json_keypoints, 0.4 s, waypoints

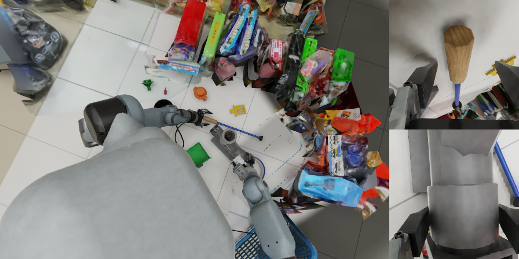R 346 -75 94, 28 38 -88, 91 19 38, 68. L 322 203 22, 67 -29 -69, 69 58 42, 65. Camera 109 29 1191, 8 14 -99, 86 -51 0
{"right": {"points": [312.1, -120.7, 199.9, 306.5, -83.7, 77.7, 386.2, -66.6, 110.9]}, "left": {"points": [242.5, 238.4, 104.7, 351.7, 228.0, 40.2, 293.0, 178.4, 4.5]}}

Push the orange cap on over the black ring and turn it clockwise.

{"right": {"points": [312.4, -120.7, 200.0, 325.4, -79.7, 85.6, 367.3, -70.6, 103.0]}, "left": {"points": [206.0, 259.7, 141.6, 315.9, 239.0, 80.4, 251.8, 200.1, 38.7]}}
